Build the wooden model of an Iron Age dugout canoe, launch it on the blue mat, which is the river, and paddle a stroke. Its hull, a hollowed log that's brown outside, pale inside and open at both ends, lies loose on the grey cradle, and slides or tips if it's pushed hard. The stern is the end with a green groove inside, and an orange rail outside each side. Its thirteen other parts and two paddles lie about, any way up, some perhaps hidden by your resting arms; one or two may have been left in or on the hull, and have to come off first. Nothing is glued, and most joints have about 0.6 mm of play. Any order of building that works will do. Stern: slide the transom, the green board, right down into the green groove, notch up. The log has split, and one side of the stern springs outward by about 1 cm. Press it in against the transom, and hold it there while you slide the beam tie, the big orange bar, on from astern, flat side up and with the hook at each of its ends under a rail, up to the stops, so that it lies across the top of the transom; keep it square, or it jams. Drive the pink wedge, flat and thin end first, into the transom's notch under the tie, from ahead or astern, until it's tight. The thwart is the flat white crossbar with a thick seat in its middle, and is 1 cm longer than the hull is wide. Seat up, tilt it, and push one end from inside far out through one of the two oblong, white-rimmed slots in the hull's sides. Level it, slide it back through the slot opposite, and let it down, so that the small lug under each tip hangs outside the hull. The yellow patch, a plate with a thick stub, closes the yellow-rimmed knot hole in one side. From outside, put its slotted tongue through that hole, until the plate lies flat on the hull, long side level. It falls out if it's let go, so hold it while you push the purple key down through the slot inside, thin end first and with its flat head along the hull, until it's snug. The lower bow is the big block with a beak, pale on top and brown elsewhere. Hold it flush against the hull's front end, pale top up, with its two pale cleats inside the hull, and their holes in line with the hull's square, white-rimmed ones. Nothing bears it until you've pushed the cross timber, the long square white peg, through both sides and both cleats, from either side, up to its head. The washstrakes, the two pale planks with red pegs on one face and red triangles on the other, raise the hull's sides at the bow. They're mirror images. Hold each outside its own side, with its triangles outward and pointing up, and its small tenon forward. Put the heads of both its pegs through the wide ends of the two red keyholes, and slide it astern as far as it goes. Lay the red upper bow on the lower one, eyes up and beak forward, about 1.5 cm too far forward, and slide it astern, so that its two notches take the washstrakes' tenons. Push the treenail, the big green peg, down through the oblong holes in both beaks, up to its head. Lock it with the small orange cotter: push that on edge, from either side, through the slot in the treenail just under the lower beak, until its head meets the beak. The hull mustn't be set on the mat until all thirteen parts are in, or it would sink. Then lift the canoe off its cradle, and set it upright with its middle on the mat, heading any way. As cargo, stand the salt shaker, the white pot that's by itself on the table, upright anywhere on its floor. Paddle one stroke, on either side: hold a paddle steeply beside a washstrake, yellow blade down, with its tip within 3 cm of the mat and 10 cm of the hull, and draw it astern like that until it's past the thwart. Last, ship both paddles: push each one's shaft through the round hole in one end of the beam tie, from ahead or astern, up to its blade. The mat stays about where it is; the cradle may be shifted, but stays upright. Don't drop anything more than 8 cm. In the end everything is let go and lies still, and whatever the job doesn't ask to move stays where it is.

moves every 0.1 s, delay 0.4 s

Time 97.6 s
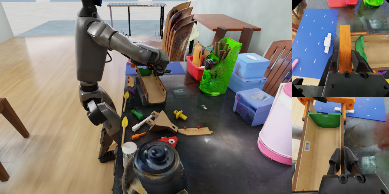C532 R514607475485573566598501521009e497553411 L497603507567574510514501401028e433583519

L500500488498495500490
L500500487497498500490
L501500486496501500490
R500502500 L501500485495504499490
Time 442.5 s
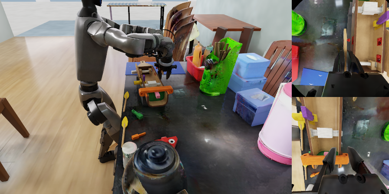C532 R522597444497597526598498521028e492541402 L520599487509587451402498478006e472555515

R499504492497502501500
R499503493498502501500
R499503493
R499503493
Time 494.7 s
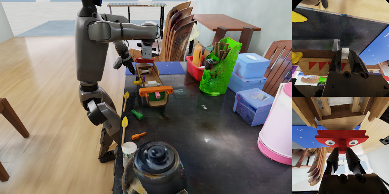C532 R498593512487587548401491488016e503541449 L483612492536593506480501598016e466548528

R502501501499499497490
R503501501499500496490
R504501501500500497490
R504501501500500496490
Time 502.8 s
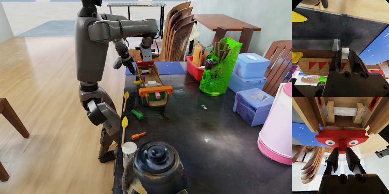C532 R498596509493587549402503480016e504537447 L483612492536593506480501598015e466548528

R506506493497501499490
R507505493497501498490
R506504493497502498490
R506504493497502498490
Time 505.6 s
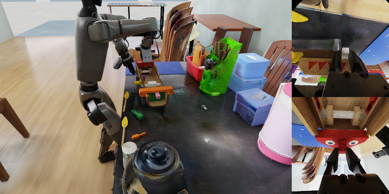C532 R498596507492587549402502481016e504535445 L483612492536593506481501598015e466548527

R505505496498501497490
R505505495498501498490
R505505496498501498490
R505505496498501498490
R505505496498501497490
R505505496498501497490
R505505496498501497490
R505505496498501498490
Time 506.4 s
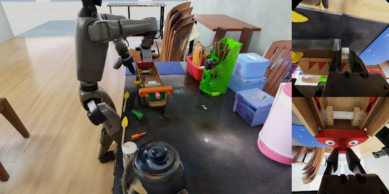C532 R498596507492587549402502481016e504535445 L483612492536593506481501598015e466548527

R505505496498501498490
R506504494498502497490
R507503492498502497490
R506504492498502497490
R506504492497502498490
R506505492497502498490
R506506492497502498490
R507505492497502498490
R507505492497502498490
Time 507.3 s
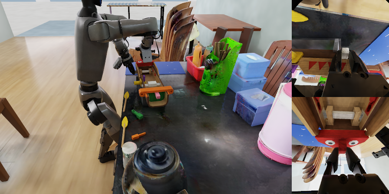C532 R498596507493586550402503481016e504535444 L483612492537593506481501598015e466548527

R507505491496502498490
R506505492496502498490
R506505492496502498490
R506505492496502498490
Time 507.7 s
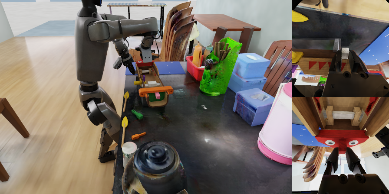C532 R498596507493586551402503481016e504535444 L483612492537593506481501598015e466548527

R506505492496501498490
R506505492496501498490
R506505492496501498490
R507505492496502498490
R507505492496502498490
R507505492496502498490
R507505492496501498490
R506505492496501498490
R506506492495502498490
R506507493494502499490
R506507492494502499490
R506506492494501500490
R505505493496501499490
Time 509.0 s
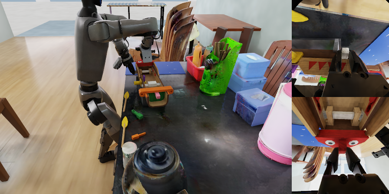C532 R498596507493586551402502482016e504535444 L483612492537593506481502598015e466548527

R505504494497501498490
R504505494497501496490
R504506494497501496490
R505506494497501497490
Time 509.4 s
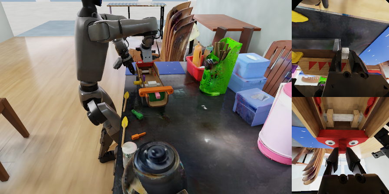C532 R498596506492587548402501482016e504535445 L483612492536593506481502598015e466548527

R505506494497502498490
R505505494497502499490
R505505494497502499490
R505505494497502499490
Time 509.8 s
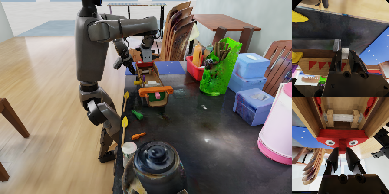C532 R498596506493588548402502481016e504535445 L483612492536593506481502598015e466548527

R505505494497501498490
R505505494497501498490
R505505494498501498490
R505505494498502498490
R505505494497501498490
R505505494497501498490
R505505494497501498490
R505505494497501498490
R505505494497501498490
R505505494497501498490
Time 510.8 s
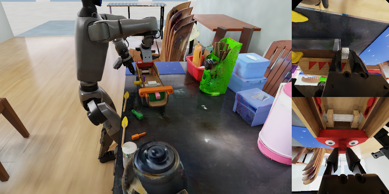C532 R498596506493587548402502481016e504535445 L483612492536593506481501598015e466548527

R505505494497501498490
R505505494497501498490
R503500500500501498490
R501496505502500498490
R501496504502500498514
R501497504501500499514
R500497504501500499512
R498495506
R497495506503498500500
R497495506503498501500
R497495506503498500500
R498487501503499500500
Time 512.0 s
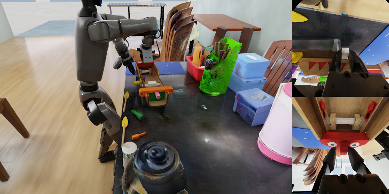C532 R499597505495588546402504483029e504535445 L483612492536593506481501598015e466548527

R499478496503499500500
R498472492
R496470493503499501500
R494483484502505505500
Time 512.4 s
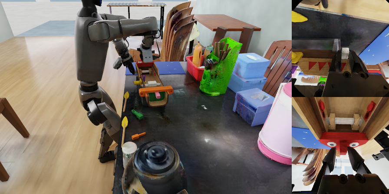C532 R499597505494588546402503482029e504535445 L483612492536593506481501598015e466548527

R491496476501512510500
R490502471500516513500
R489501472500517513500
R490499473500517513512
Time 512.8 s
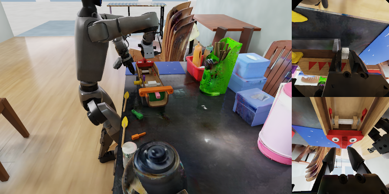C532 R501590501497588547402506483029e504530440 L483612492536593506481501598015e466548528

R491498473499518513512
R492498473498518513507
R493498473497518513500
R494499472497518513500
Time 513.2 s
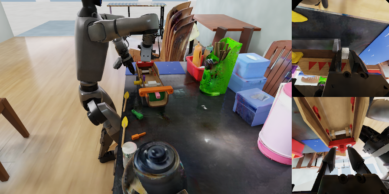C532 R500590489495589545400493504031e503529428 L483612492536593506481501598015e466548528

R496500473497518512500
R497500473496519512500
R497500474495519512500
R498499474495519512500
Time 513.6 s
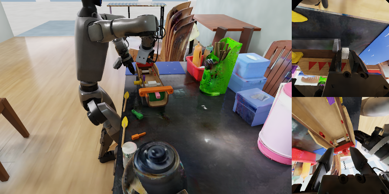C532 R500589478494590543406481527040e500529418 L483612492536593506481501598015e466548528

R499499474495519512500
R501499474495520511500
R501499475495520511500
R502499475495520511500 L500500500500500500514
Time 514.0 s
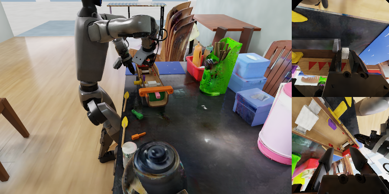C532 R500589467493592538417473549040e496528410 L483612492536593506481501598015e466548528

R503499475495520511500 L500500500500500500514
R504499474495521510500 L496491499500500500512
R504498474496521510500 L492483498
R505499474496521510500 L488475496
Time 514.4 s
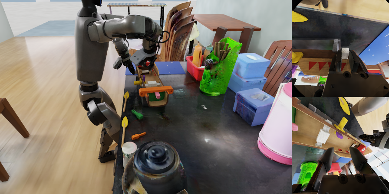C532 R502589456491594533435470569040e491527405 L483612492536593506480501598016e466548528

R506499473495521510500 L487474496
R507499472495521509500 L490480495497494505500
R507499472495522509500 L495486494496487509500
R507500471495522508500 L497488494493483513500
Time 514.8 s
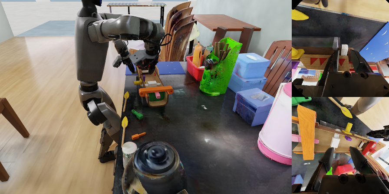C532 R504589446489595528457470585040e487527401 L482608492537593507480501598028e466546528

R507501470495522508500 L497486494492483514500
R507503468495522508500 L496483494489485514500
R507504468495522508500 L495481493486488514500
R506507467494522508500 L496478495482491511500
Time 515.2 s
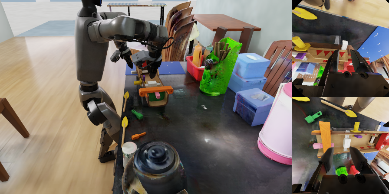C532 R506588435487596524481474595040e484527399 L480601491531595507471502596028e466543529

R505509467494522508500 L496476495480493509500
R503513467494522508500 L496475498478496504500
R502516469495522508500 L496476500476498500500
R499522473496522509500 L497476504477499495500
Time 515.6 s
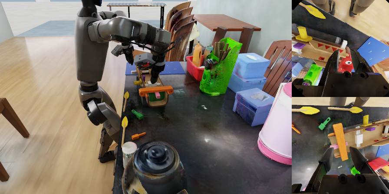C532 R508589423484597520507481598040e483528397 L479596491515599500452507587028e462540533

R497527475497522510500 L497475504477500491500
R493533481499522510500 L497473507479500488500
R491536485500522509500 L496472509480499487500
R488536492502521508500 L496468512482498486500
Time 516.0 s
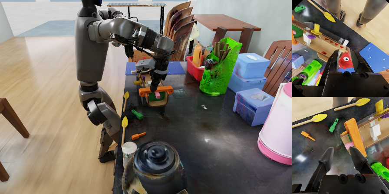C532 R509594412479596517532491594040e484529398 L478588493513597477444526579028e449536540

R489534495502520507500 L496468513485498486500
R492525497502516504500 L497474509489499489500
R495518498502513503500e499517498 L498478506493499492500
R495513498501510502500e497512497 L500481506495499494500
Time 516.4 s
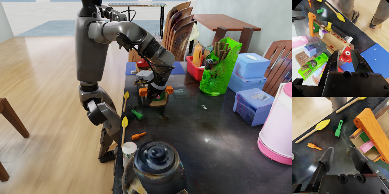C532 R504605406469593522554498584040e489534401 L478579497528586457447551568028e432532544

R498512501501508501500 L501482507497498494500
R500509502501506500500 L501485506497499495500
R497510498500506501500 L501488505497499496500
R497508497499505501500 L501490504497499497500
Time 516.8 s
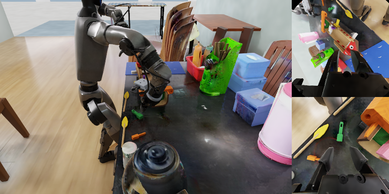C532 R499614406466589530567500574040e491541402 L477570502541577450453564560028e420528541

R497507496499505501500 L501491504498499497500
R496507496499505501500 L501491504498499497500
R495508495499505501500 L502491504498499497500
R496507495498504501500 L501492503498499498500
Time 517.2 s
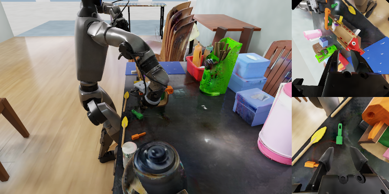C532 R499616408467588535571499570040e491544401 L477565504546573450456568559028e416527540

R497506495498503501500 L501495502
R498504494498503501500 L500497501
R497504493497502501500 L501499500
R498503493497502500500
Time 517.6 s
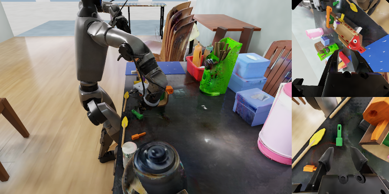C532 R498618408467587538574498568040e491546401 L478563505549571450458570558028e415527539

R497503493497501501500
R497502492497501501500
R498502492497501501500
R497503492497501501500
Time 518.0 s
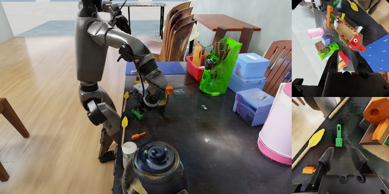C532 R498618409468586539575498566040e491547402 L478562506550571450459570558028e414526539

R497503492497502501500
R497503493497502501500
R497503494497502501500
R497503493497502501500
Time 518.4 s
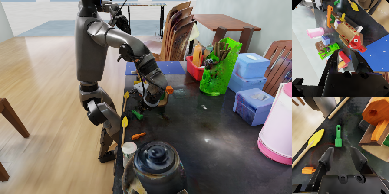C532 R498618409468586539575498567040e491547402 L478561506550570449459571557028e414526539

R498503493497502500500
R498502492497502500500
R497502492497501500500
R498502492497501500500
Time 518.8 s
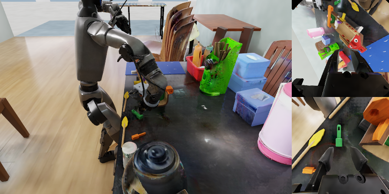C532 R498618409467586539575498567040e491547402 L478561506550570449458571557028e414526539

R498502492496501500500
R499502492497501500500
R498503492497501501500
R497503492497501501500
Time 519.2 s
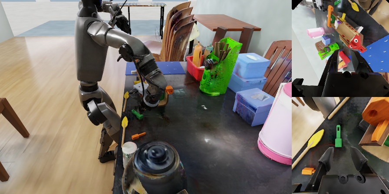C532 R498618409468586539575498566040e491547402 L478561506550570449458571557028e414526539

R498503493497501501500
R497502493497502501500
R498502492497502500500
R498502493497502500500
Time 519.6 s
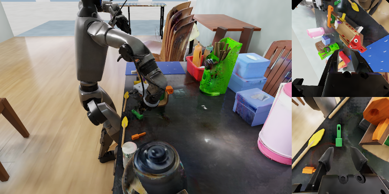C532 R498618409468586539575498567040e491547402 L478561506550570449458571557028e414526539

R498503492497502500500
R498503492497501501500
R498502492497501501500
R498502493497501501500
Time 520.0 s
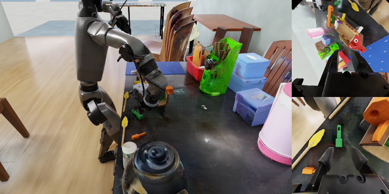C532 R498618409467586539575498567040e491547402 L478561506550570449458571557028e414526539

R498502494497502500500
R498502493497502500500
R497503492497502500500
R497503492497502501500
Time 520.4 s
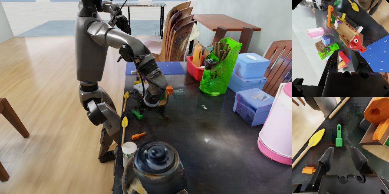C532 R498618408467586539574498567040e491547402 L478561506550570449458571557028e414526539

R497503491496501501500
R498503492496501501500
R497503493497501501500
R497503492497501501500
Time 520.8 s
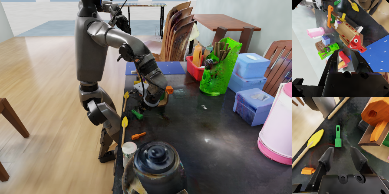C532 R498618409468586540575497566040e491546402 L478561506550570449458571557028e414526539

R497503493497502501500
R497503493497502501500
R497503493497502500500
R498502493497502500500
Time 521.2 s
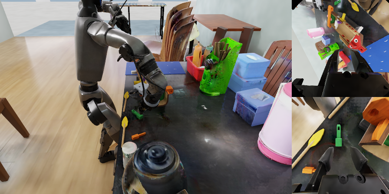C532 R498618409468586539575498567040e491547402 L478561506550570449458571557028e414526539

R498502492497501500500
R498502492497501501500
R498503491497501501500
R497503492497501501500
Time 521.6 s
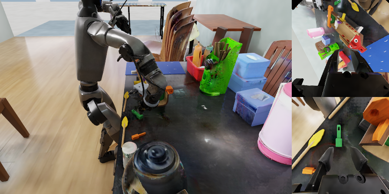C532 R498618409468586539575498566040e491547402 L478561506550570449458571557028e414526539

R497503493497501501500
R498502493497502500500
R498502493497502500500
R498502492497502500500
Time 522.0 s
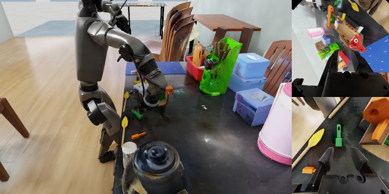C532 R498618408468586539575498566040e491547402 L478561506550570449458571557028e414526539

R498503492497501500500
R498502492497501500500
R498502492496501501500
R497502492497501501500
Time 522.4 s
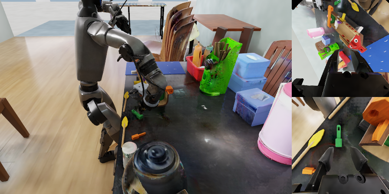C532 R498618409468586539575498566040e491547402 L478561506550570449458571557028e414526539

R498503492497502501500
R498503492497502500500
R499503494497502500500
R497503493497501501500
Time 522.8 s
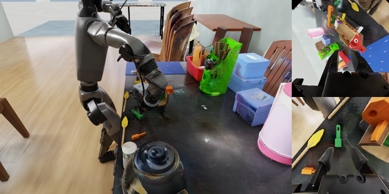C532 R498618409468586539575498567040e491547402 L478561506550570449458571557028e414526539

R497502492496501501500
R497502491497501501500
R497503492497502501500
R497503491497502501500
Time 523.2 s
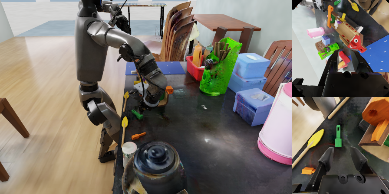C532 R498618409468586539575498566040e491547402 L478561506550570449458571557028e414526539

R498502494497502500500
R498502494497501500500
R497503493497501501500
R496503491496501501500
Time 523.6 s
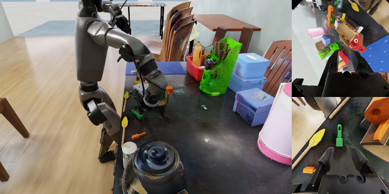C532 R498618408467586539575499567040e491547402 L478561506550570449458571557028e414526539

R497503492497501501500
R496503492497501501500
R497503491497501501500
R497503492497501501500
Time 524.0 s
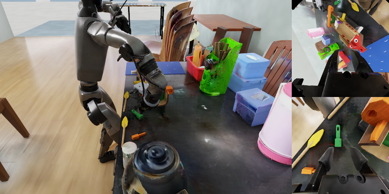C532 R498618409468586539575498566040e491546402 L478561506550570449458571557028e414526539

R497503492497502501500
R497503493497501501500
R497503493497501501500
R497503493497501501500
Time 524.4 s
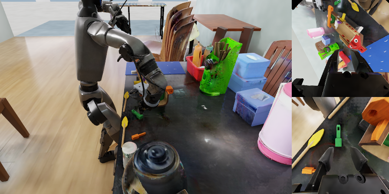C532 R498618409468586539575498566040e491547402 L478561506550570449458571557028e414526539

R497503493497502500500
R496507493496502501500
R494511493495502501500
R494513493495502501500
R493513493495502501500
R492514495496501501500
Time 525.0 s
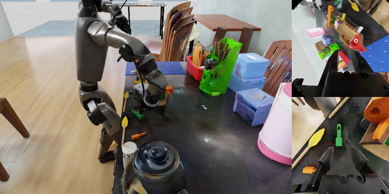C532 R498619408468586539575498566040e491547402 L478561506550570449458571557028e414526539

R493513497497501501500
R493512498
R494510498
R495510498
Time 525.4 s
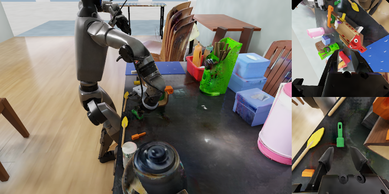C532 R497622408469587537576500565040e491548402 L478561506550570449458571557028e414526539

R494510498
R495508497
R497506496
R496505496
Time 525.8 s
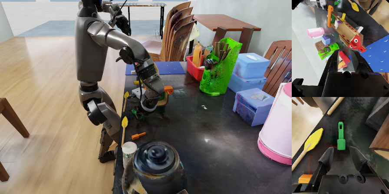C532 R495625409468588537577501564040e491549402 L478561506550570449458571557028e414526539

R496504496
R497504495
R497504495
R497504495
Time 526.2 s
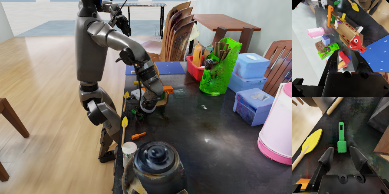C532 R495627410468587537577501564040e491551403 L478561506550570449458571557028e414526539

R497504495497500501461
R497504495497500501461
R496504495497500501474
R496504494497500501482
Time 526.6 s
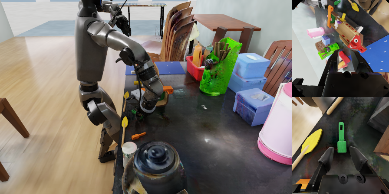C532 R495627410468587537577501564040e491551403 L478561506550570449458571557028e414526539

R496504494497500501482
R496504495497500501482
R496504495
R496504494
